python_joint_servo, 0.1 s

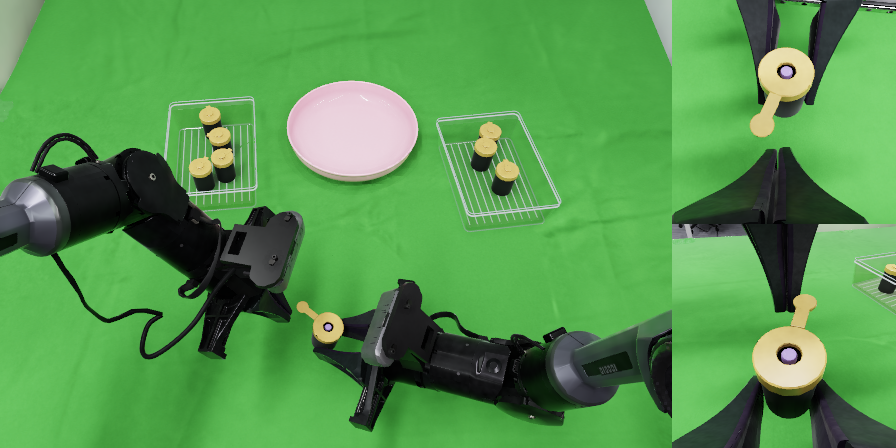R joints 29 113 -34 -47 -58 6, 274 0 90, 30 88 -36, 95 -29 6, 27. L joints -22 104 -65 -40 52 101, 290 50 121, -4 -54 -84, -98 19 -7, 0. Camera 9 -25 688, 57 4 -82, 6 -100 0
right.servo_j([0.504, 1.978, -0.585, -0.818, -1.016, 0.106])
right.gripper.move(0.027)
left.servo_j([-0.391, 1.820, -1.141, -0.698, 0.908, 1.767])
left.gripper.move(0.000)

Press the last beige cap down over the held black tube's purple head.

right.gripper.move(0.013)
left.servo_j([-0.411, 1.823, -1.174, -0.683, 0.919, 1.721])
